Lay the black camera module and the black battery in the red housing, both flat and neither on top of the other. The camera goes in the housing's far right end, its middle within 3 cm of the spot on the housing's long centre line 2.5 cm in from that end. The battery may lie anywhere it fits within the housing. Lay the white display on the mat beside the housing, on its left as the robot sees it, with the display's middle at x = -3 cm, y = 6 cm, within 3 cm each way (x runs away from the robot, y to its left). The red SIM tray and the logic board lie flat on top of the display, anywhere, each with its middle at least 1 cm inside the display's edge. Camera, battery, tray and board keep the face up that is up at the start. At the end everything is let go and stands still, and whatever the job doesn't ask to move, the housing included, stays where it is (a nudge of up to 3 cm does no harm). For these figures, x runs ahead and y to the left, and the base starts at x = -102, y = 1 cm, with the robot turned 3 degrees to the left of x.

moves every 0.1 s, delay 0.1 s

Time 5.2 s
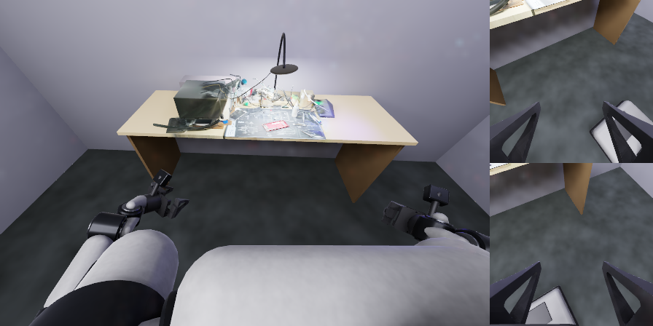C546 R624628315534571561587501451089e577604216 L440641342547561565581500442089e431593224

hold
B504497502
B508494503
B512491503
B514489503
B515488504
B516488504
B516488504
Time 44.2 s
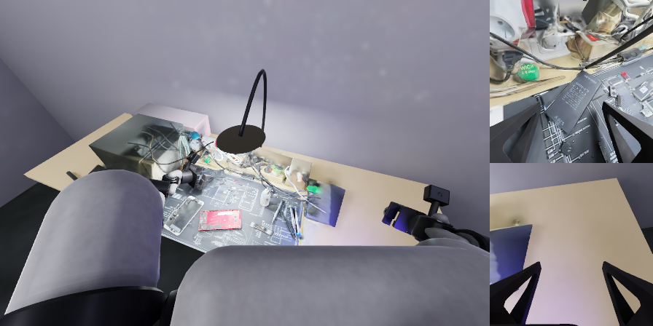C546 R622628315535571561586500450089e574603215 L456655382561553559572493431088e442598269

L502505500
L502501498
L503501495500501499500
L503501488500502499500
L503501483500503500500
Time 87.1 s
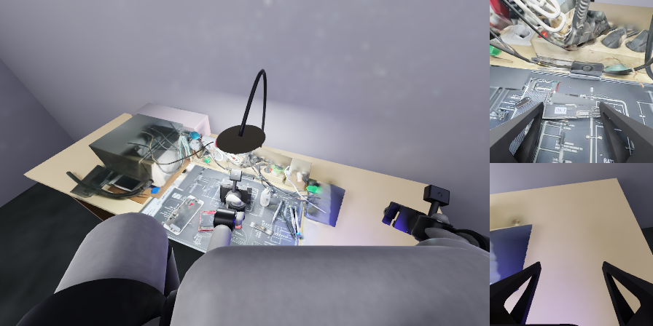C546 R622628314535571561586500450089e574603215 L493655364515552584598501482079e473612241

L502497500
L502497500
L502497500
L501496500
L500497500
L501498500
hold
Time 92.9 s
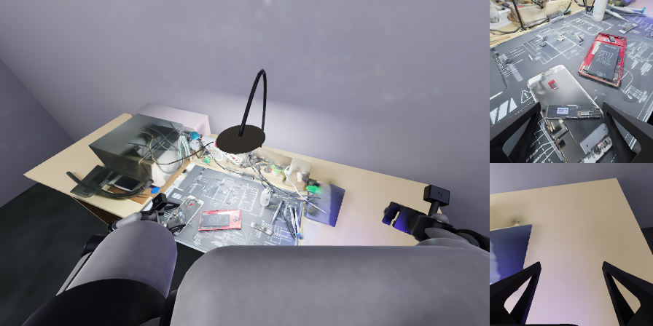C546 R622628314535571561586500450089e574603215 L440652330574553541548500412088e428593228

L509460482496498507500
L510466480495497506500
L507482486496499503500
L505496493e506502494
L501503498e505504499
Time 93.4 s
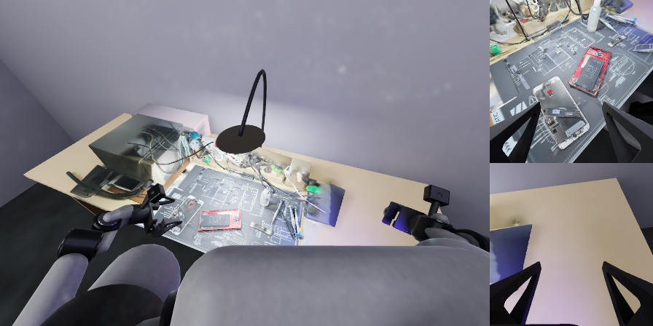C546 R622628314535571561586500450089e574603215 L442637324568561540549502413088e428589217

L501502499
hold
hold
hold
hold
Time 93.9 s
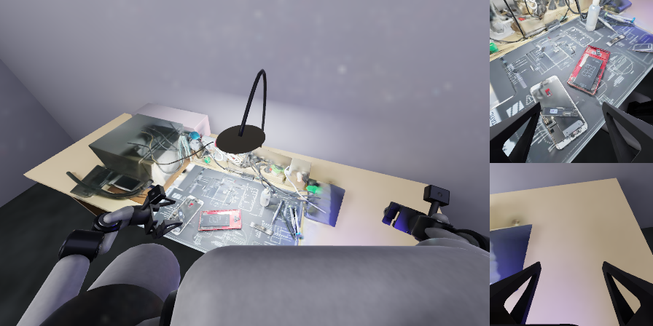C546 R622628314535571561586500450089e574603215 L442638324569561540550501413088e429590217

hold
hold
hold
hold
hold
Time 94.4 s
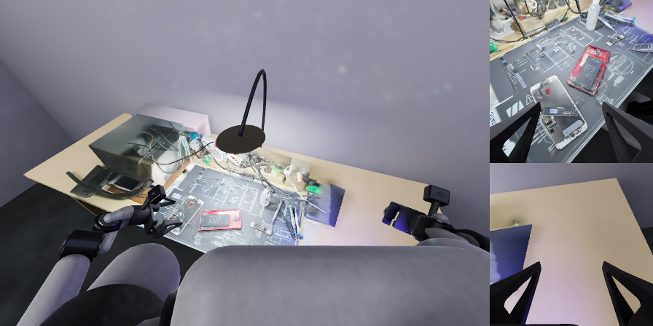C546 R622628314535571561586500450089e574603215 L442638324569561540550501413088e429590217

hold
hold
hold
hold
hold
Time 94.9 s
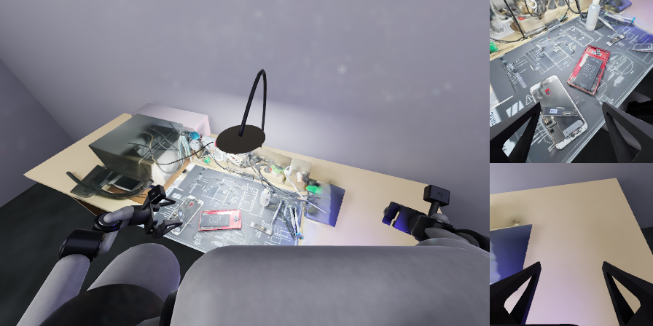C546 R622628314535571561586500450089e574603215 L442638324569561540550500413088e429590217

hold
hold
hold
hold
hold
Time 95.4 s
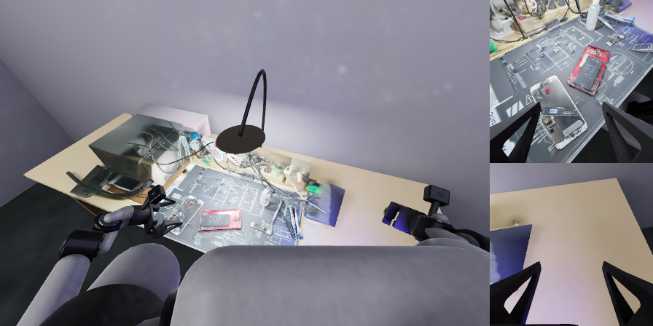C546 R622628314535571561586500450089e574603215 L442638324569561540550500413088e429590217

done
